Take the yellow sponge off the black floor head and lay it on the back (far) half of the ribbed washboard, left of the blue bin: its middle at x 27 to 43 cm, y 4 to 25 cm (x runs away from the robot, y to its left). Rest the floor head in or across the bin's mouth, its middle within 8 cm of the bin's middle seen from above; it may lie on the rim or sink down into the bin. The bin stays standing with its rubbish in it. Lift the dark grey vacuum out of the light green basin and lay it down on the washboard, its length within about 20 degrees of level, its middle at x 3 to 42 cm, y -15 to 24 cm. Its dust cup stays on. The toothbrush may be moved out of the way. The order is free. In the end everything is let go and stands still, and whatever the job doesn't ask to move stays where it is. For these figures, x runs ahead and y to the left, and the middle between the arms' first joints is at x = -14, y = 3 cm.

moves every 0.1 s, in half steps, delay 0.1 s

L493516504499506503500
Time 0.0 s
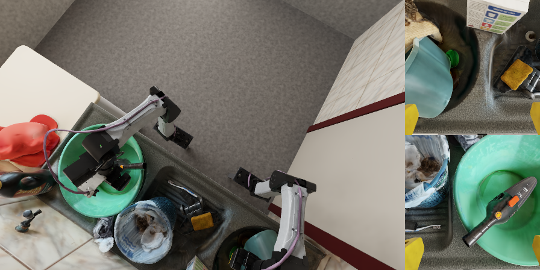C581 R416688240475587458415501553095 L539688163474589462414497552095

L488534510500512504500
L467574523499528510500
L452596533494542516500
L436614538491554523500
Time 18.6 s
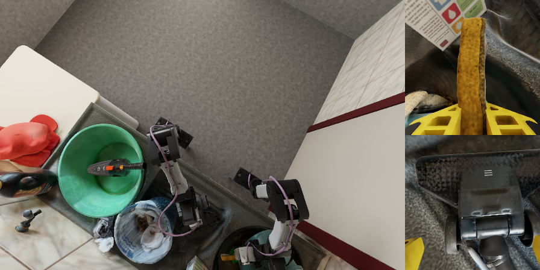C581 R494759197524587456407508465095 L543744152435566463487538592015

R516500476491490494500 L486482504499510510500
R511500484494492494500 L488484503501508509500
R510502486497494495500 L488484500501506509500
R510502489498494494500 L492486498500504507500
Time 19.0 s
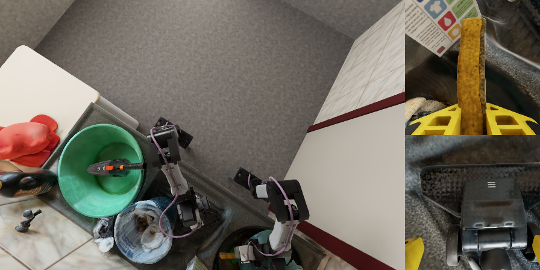C581 R494758195526585454407508463095 L542743153432565465489538592015

R509504492500494496500 L494492499
R506502491
R506496491
R505492490
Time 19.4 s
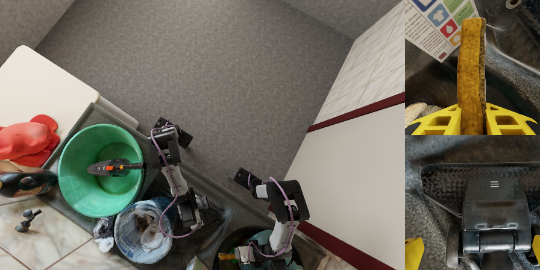C581 R495760195528585455408510461095 L541742153430563466489537592015

R504492491
R501496494
hold
R498502501
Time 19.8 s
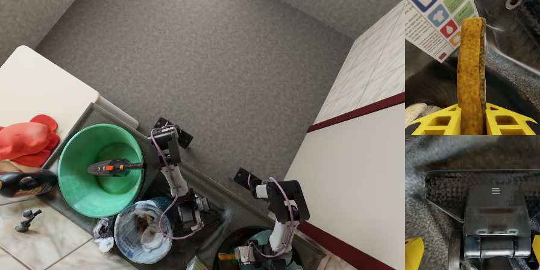C581 R496759194529584454409510461095 L541742153430563466489537592015

R498502501
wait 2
R493522485500502500500
R487540468500504500500
R491538470
R492534469
R497524469496502498500
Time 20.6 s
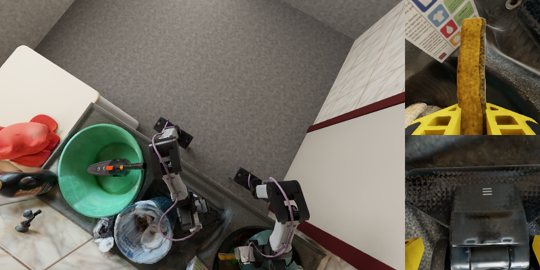C581 R493766191527585456408511463095 L541742153430563466489537592015

R495524463493502497500
R495520473
R499520484
R502516489
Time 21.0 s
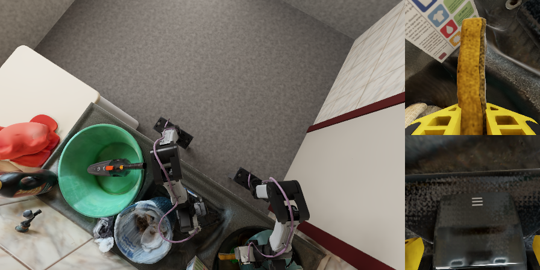C581 R492770187527585454407511464095 L541742153430563466489537592015

R504516491
R503510493
R502510496
R503512498
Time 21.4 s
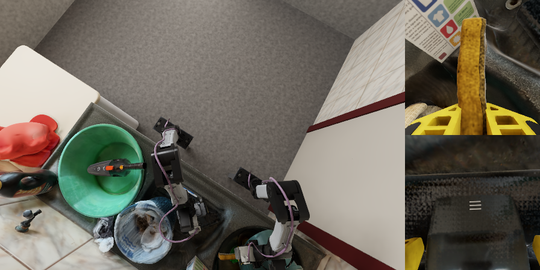C581 R493772186528584453407511464095 L541742153430563466489538592015

R502518499
R501522502
R500516504
R500510504
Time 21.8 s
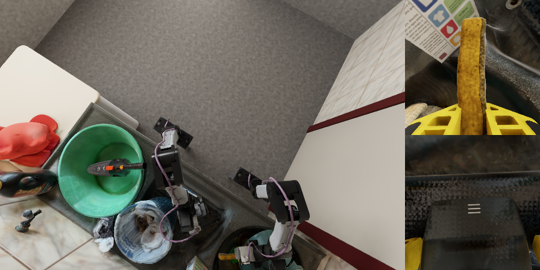C581 R493774185528583453407511464095 L541741153430563466489538592015

R500508507
R500510507
R501510509
R499510510
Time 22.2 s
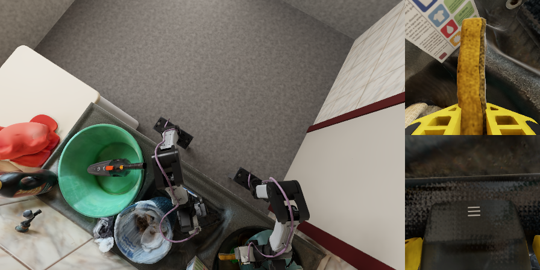C581 R493774185528583452407511464095 L541742152430563466489538592015

R499510510
R499510510
R499510510
R499508510
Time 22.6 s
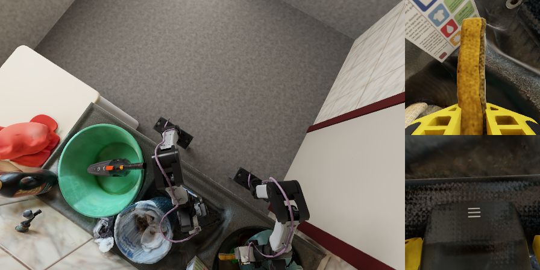C581 R493774184529583451407511464095 L541742152430563466489538592015

R498508511
R498508511
R499508510
R498508511506500501500
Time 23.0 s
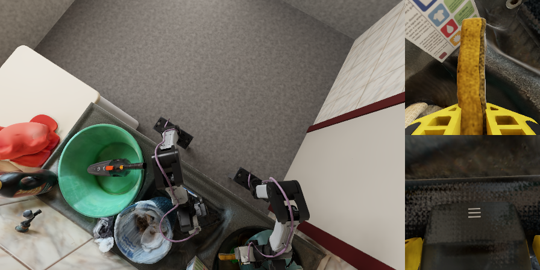C581 R493774184529582451408511463095 L541742152430563466489538592015

R496508509506500501500
R496508509
R498508508
R498506508
R498506508
R498506508
R498506508
R500506507
R500506507
R497506507
R496506505
R497506507504500502460
R499506506504500502460
R495504503502502503460
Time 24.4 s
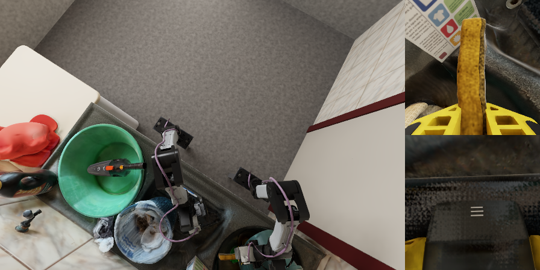C581 R493774185530582452408512463087 L541742152430563466489538592015

R495504503502502503460
R495504503502502503460
R495504503
R495504503
R494504502
R495504503
R495506503
R495504503
R495504503
R495504503
R507478507
R520452513
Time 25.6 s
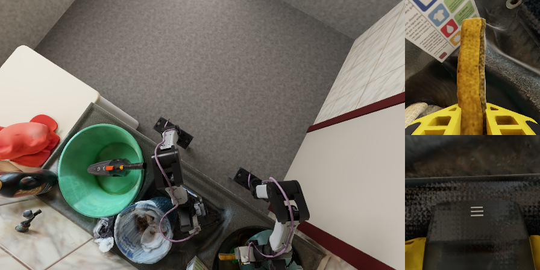C581 R493774185530582452408512463087 L541742152430563466489538592015

R524446516
R532422513497500502490
R534396502488498503490
R539374494481498503490
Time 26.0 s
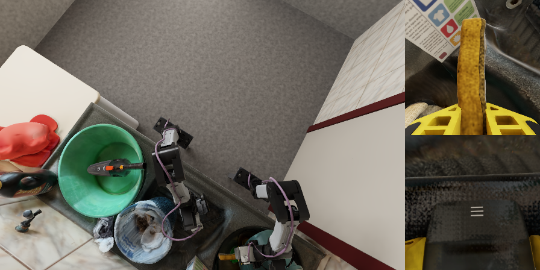C581 R495772192526588461407511464087 L541742152430563466489538592015

R534378479474500500490
R536362463466502495490
R538352459464502495490
R533364451462502493490
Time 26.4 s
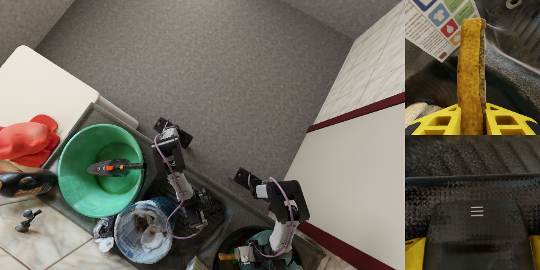C581 R498765198522591464408507461087 L541742152430563466489538592015

R541350448460502492490
R536364437459504488490
R531376433459504488490
R530380431458504486490
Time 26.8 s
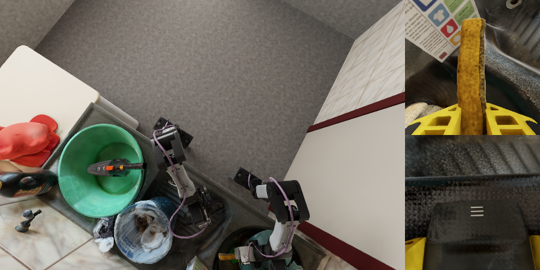C581 R500759200520591464409504459087 L541742152430563466489538592015

R536360437456504487490
R538360436456504487490
R537362432454504484490
R532376428456504483490
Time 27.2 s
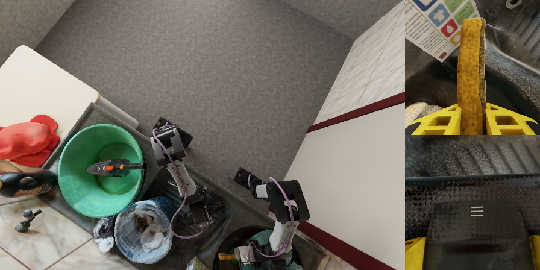C581 R501755201519591463409502459087 L541742152430563466489538592015

R534364438457504485490
R534368438458504486490
R535368435457504485490
R533378432456504483490
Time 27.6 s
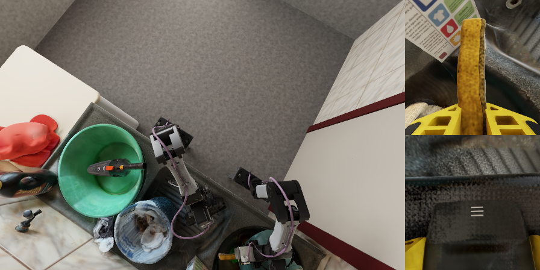C581 R502752202518591463409501458087 L541742152430563466489538592015

R535360440457504485490
R535364440457504485490
R536364437456502483490
R532374435455504481490
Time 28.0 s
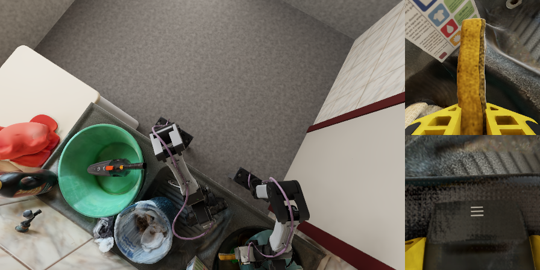C581 R503749202518591462410500457087 L541742152430563466489538592015

R527380438458504482490
R530354443457504485490
R532354442455502486490
R533356439454502484490
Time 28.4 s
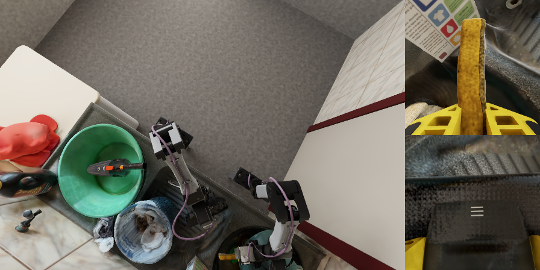C581 R504746202517591462410499457087 L541742152430563466489538592015

R530372439455504481490
R528358447457504485490
R527362445457504485490
R529364444456502483490
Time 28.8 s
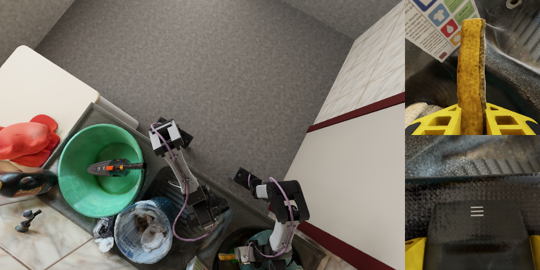C581 R504742202516591461410497456087 L541742152430563466489538592015

R530344446454502484490
R526356448457502485490
R528362447456502483490
R527368450456502483490
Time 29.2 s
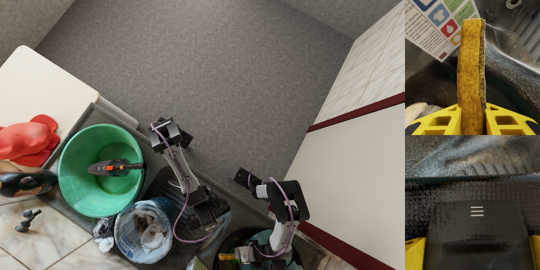C581 R505737202516590459410496456087 L541742152430563466489538592015

R517350452455502486490
R520352449455502486490
R521356447454502484490
R516342450453500485490
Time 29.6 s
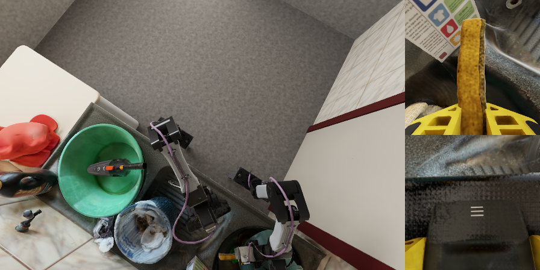C581 R505733202515589458410495456087 L541742152430563466489538592015

R515356453457500485490
R517362452456500483490
R511344453454500484490
R512354455455502486490
